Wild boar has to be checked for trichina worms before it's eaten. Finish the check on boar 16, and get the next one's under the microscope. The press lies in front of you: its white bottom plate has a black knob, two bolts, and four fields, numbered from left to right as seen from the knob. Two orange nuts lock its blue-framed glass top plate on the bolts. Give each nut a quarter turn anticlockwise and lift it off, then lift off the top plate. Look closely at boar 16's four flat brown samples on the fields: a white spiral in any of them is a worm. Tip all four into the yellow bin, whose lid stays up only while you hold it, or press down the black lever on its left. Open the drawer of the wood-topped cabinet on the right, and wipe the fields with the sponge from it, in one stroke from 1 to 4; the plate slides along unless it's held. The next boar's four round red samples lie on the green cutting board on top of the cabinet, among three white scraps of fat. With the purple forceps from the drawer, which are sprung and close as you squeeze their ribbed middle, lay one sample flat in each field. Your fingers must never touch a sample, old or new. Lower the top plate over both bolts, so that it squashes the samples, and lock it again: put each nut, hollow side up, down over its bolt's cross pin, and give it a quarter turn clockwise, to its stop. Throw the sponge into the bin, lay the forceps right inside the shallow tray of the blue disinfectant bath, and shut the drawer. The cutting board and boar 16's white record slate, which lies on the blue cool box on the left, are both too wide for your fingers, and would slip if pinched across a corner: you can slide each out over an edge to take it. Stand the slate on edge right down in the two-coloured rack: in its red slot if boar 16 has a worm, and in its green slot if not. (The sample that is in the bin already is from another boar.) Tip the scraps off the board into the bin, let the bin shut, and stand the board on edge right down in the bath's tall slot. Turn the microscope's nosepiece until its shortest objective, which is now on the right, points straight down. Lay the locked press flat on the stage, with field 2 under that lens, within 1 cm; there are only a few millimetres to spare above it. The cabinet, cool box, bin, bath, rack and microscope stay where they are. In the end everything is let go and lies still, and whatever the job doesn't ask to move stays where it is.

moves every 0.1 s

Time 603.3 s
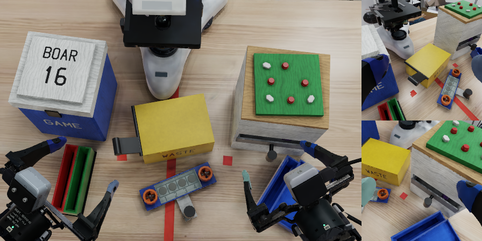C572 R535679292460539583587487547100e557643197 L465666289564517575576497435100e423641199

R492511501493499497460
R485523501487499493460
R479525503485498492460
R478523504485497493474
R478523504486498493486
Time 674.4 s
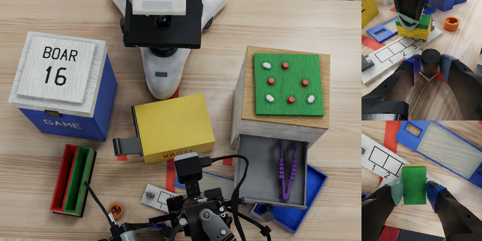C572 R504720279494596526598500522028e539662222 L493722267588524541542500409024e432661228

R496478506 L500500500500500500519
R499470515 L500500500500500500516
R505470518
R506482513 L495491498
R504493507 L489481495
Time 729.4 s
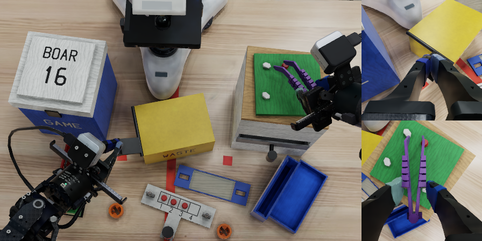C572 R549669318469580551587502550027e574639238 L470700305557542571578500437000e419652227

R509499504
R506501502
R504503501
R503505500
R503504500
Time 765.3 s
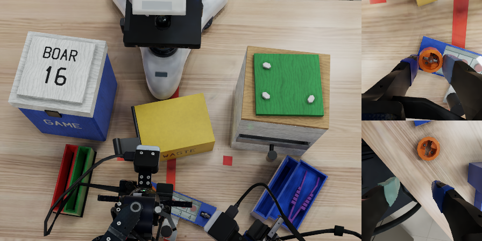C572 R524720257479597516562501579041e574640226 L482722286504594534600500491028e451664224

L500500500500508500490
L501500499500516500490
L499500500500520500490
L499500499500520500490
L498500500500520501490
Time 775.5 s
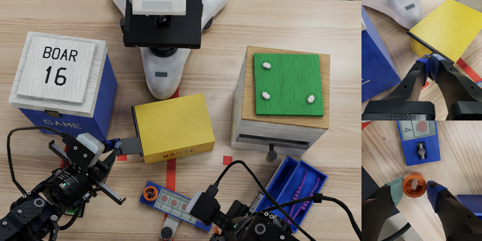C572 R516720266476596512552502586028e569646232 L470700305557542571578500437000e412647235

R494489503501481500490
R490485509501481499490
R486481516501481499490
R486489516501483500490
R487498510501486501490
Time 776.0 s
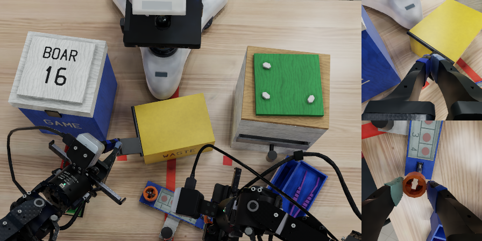C572 R511714271474596505522501598028e568646239 L470700305557542571578500437000e412647235

R494504505500489500490
R497504504500492500490
R498504505501497500490
R499506502
R499507500
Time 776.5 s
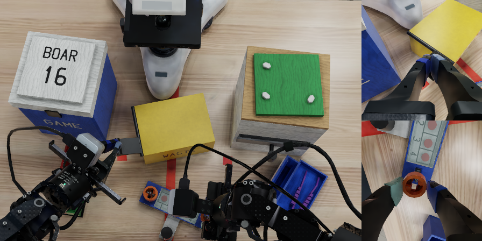C572 R510717272474597503514501599028e566648242 L470700305557542571578500437000e412647235

R499505500
hold
hold
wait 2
R498500500
R497501501
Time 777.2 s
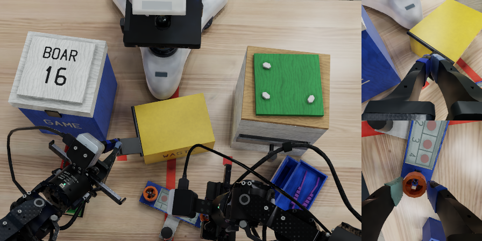C572 R510718273474596503514501599028e565648242 L470700305557542571578500437000e412647235

R498502501
R500504500
R501505500
R501506500
R501507500
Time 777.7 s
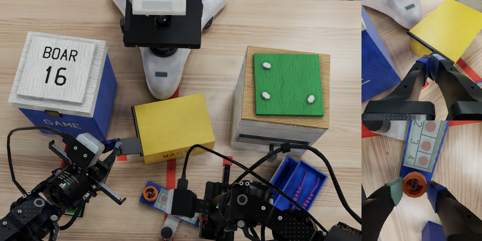C572 R510720273474596504514500599028e565649242 L470700305557542571578500437000e412647235

R500507499
R500507499
R500507499
R500505499
R500502499
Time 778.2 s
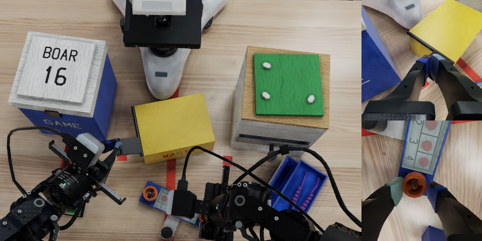C572 R510723273474596504514500599028e564650242 L470700305557542571578500437000e412647235

hold
hold
R500500500500508500490
R500500501500516500490
R500500501500520500490
R500499500500520500490
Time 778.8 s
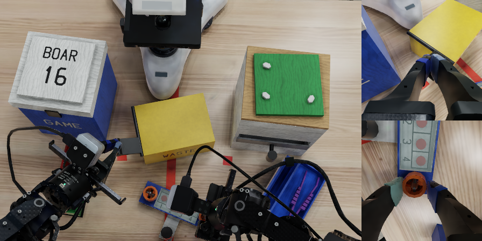C572 R510723273475596509533499594028e563651239 L470700305557542571578500437000e412647235

R500499500500520500490
R500500500499520500490
R501500500499520500490
R500499500500520501490
R500499500500520501490
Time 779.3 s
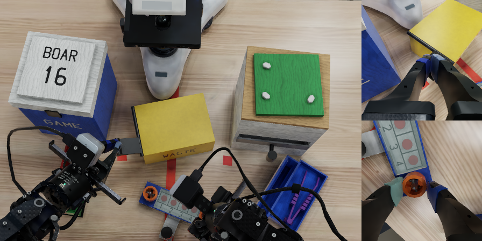C572 R510723273480596517563499578028e561653234 L470700305557542571578500437000e412647235

R500500500499520500490
R501500500499520500490
R500499500500520500490
R501499500500520500490
R500500500499520501490
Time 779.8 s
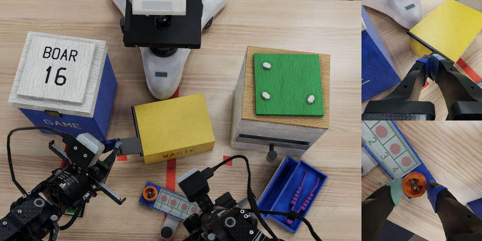C572 R510723273487596523585500552028e558655230 L470700305557542571578500437000e412647235

R501500500499520501490e486507485
R501500500500520500490e484508483
R501499500500520500490
R501499500499520500490
R501499501500520500490
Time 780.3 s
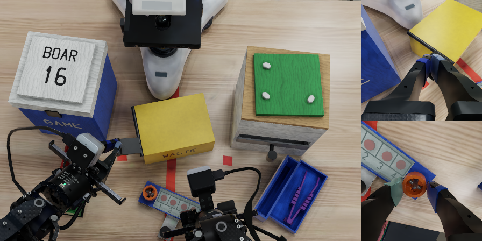C572 R510723273495596526598500521028e551659224 L470700305557542571578500437000e412647235

R502500502500520500490e475506481
R502500501500520500490e471506478
R501500499499522501490
R502500499499521501490
R503500500500520500490
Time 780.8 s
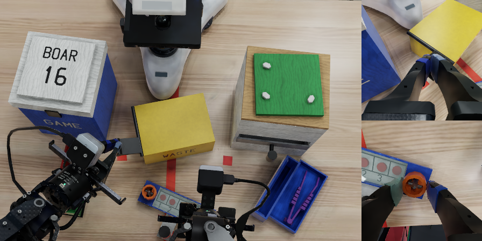C572 R510722274503596527599500487028e540661217 L470700305557542571578500437000e412647235

R503500500500512500490e478501488
R501501499499506500490
R502501500
R502500501
hold
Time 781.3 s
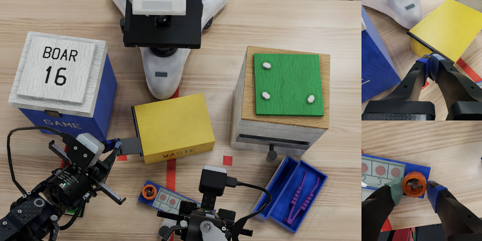C572 R510723273506596526598500480028e535661215 L470700305557542571578500437000e412647235

R501499501
hold
R501500500500500500514
R501500500500500500510
R501500501500500500508
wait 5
R500490500
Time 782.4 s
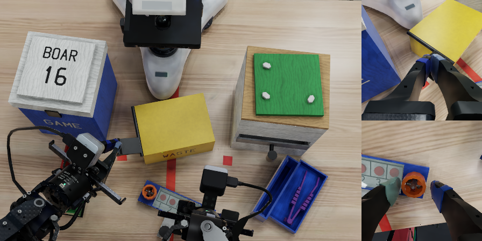C572 R510723273506597525598500479038e535661215 L470700305557542571578500437000e412647235

R499480499
R502471504504493497500e499498492
R504468504505486493500e501497492
R507476504505484492500
R508483507506483492500
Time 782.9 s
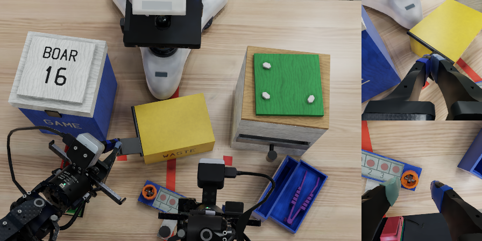C572 R513710275510594532599491495038e536660213 L470700305557542571578500437000e412647235

R512488507506481491540
R510487508506481491540e509496494
R511487508506482491540e507496493
R511488506505483491529
R512487508506482491517
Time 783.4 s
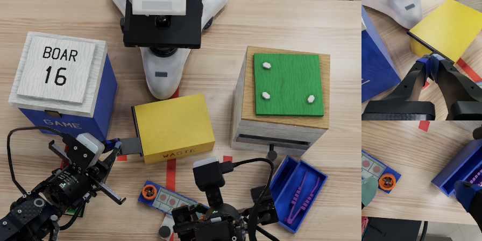C572 R519705279514589544593474524097e543658212 L470700305557542571578500437000e412647235

R512487508507482491506
R510487508507482491500
R510488507506481490500
R510488507505481491500
R510488507506481491500
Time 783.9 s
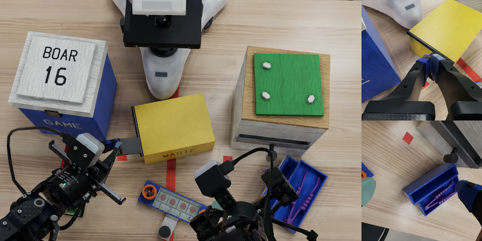C572 R526698283512581557576456547099e555653213 L470700305557542571578500437000e412647235

R510488508506482491500
R510489507505482490500
R510489508506482490500
R510489509506482491500
R512489511505482491500
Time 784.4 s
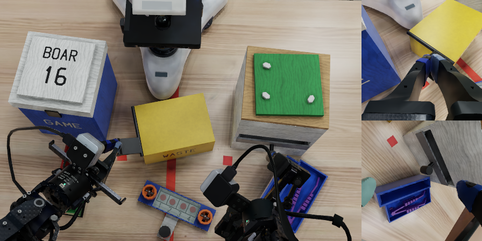C572 R531693287506574567551440562099e567645215 L470700305557542571578500437000e412647235

R514488514505482490500
R516487518505482490500
R516486520505482490500
R517487523505483490500
R516489523505483490500
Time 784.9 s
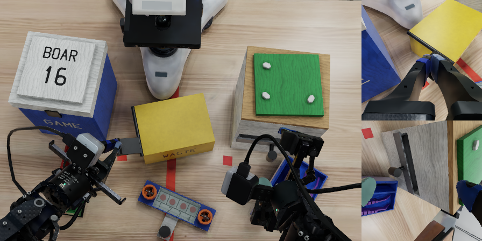C572 R538687296494568573519429568099e577634221 L470700305557542571578500437000e412647235

R517490523505483490500
R517491521504484490500
R513493515503490493500
R509498513503493495500
R504502512502494496500
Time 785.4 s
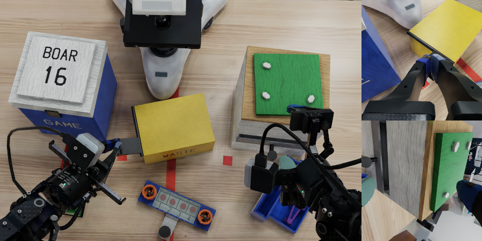C572 R544683305487564576497424564099e580628225 L470700305557542571578500437000e412647235

R505504512501495496500
R502504509500496498500
R501504507500496499500
R501504506501496499500
R502504506501497498500
